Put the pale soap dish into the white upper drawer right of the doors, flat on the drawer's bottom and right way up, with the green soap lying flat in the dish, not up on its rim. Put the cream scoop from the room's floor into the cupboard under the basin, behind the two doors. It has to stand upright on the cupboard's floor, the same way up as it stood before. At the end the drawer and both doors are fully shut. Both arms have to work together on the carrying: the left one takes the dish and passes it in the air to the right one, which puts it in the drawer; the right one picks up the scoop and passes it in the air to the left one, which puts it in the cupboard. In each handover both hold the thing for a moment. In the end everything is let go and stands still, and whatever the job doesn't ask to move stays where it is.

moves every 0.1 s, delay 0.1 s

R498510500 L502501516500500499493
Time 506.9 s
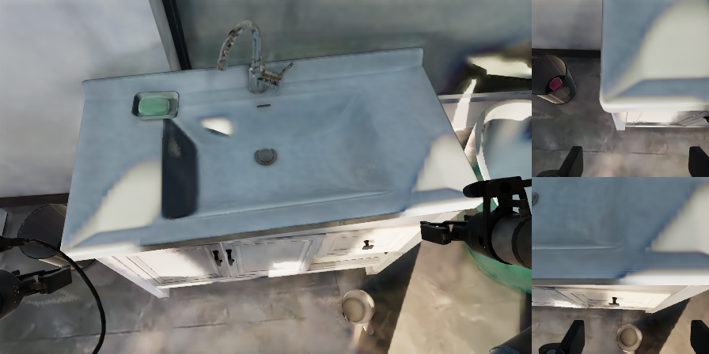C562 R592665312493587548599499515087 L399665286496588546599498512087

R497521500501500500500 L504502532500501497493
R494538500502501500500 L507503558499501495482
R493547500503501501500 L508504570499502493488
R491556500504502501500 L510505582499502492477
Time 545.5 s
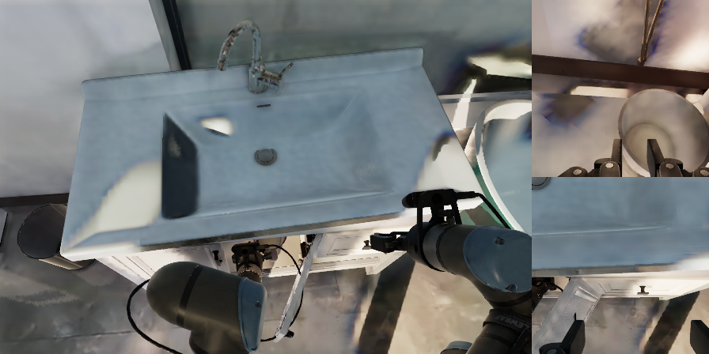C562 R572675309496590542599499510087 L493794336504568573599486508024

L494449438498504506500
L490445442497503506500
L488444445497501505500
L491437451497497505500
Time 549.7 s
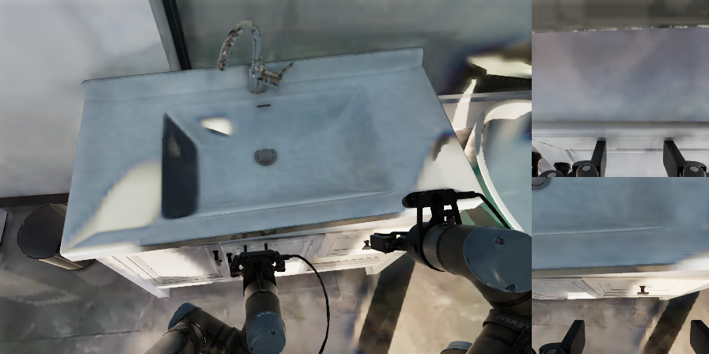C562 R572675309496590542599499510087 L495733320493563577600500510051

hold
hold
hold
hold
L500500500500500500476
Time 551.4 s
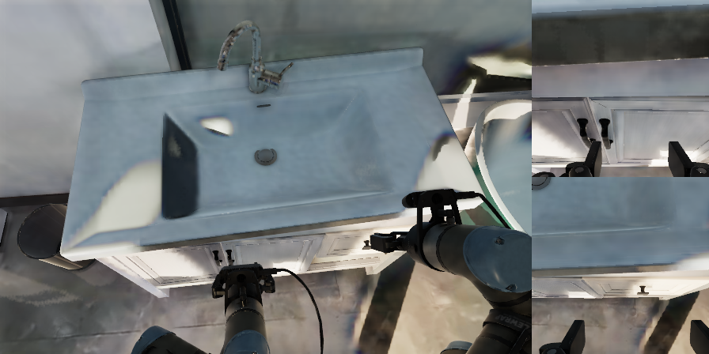C562 R572675309496590542599499510087 L486713299493575566600500510067

L483471486493500499520
L492486493497500499508
L496493497
hold
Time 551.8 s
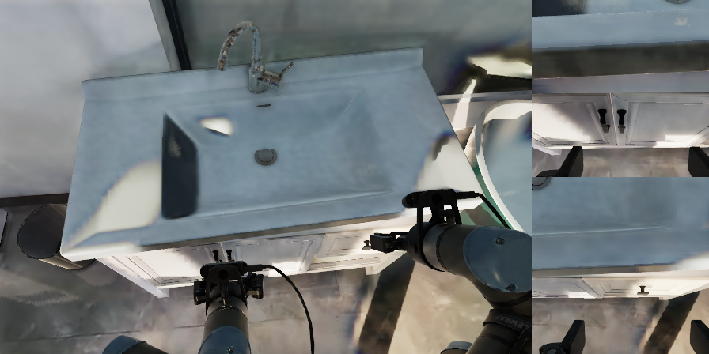C562 R572675309496590542599499510087 L482705296494579561600500510087

hold
hold
hold
hold
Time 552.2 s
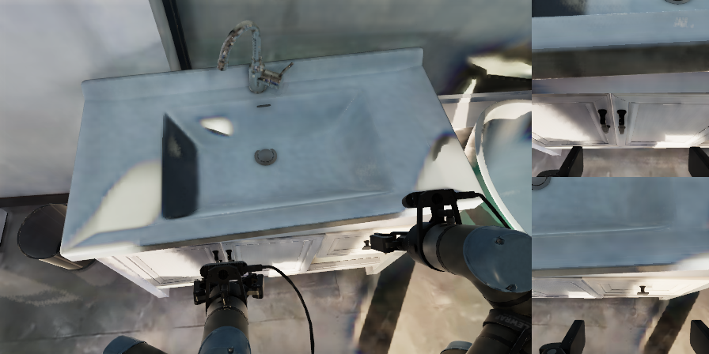C562 R572675309496590542599499510087 L482705296494579561600500510087

hold
hold
hold
hold
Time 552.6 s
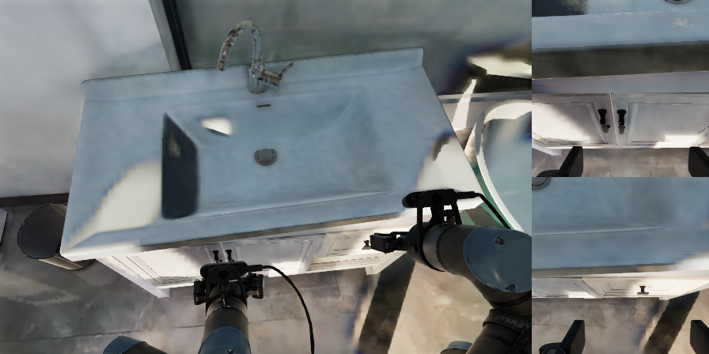C562 R572675309496590542599499510087 L482705296494579561600500510087

hold
hold
hold
hold
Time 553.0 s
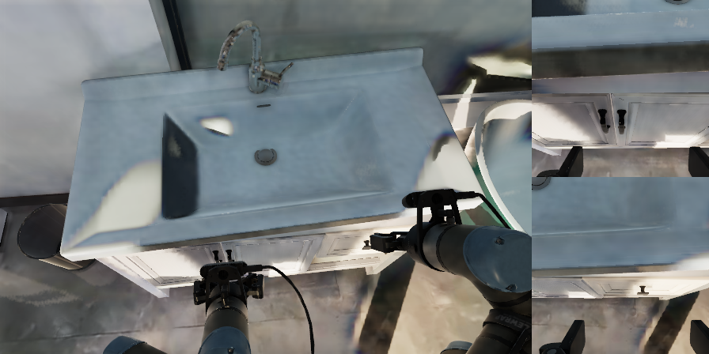C562 R572675309496590542599499510087 L482705296494579561600500510087

done
